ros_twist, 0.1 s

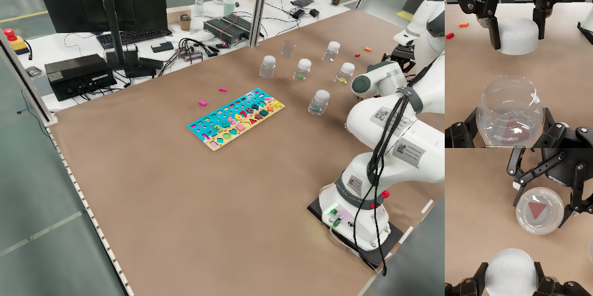R 277 -236 109, 0 0 -100, 87 50 0, 62. L 279 -154 40, 5 -87 -49, -100 -6 0, 77. Camera -45 1146 775, 48 -46 -75, -62 -78 8

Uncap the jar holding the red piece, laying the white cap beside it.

right_twist: {linear: {x: -0.009, y: 0.012, z: -0.151}, angular: {x: -0.04, y: -0.01, z: -0.45}}
right_gripper: {position: 0.022}
left_twist: {linear: {x: 0.000, y: 0.000, z: 0.000}, angular: {x: 0.00, y: 0.00, z: 0.00}}
left_gripper: {position: 0.037}
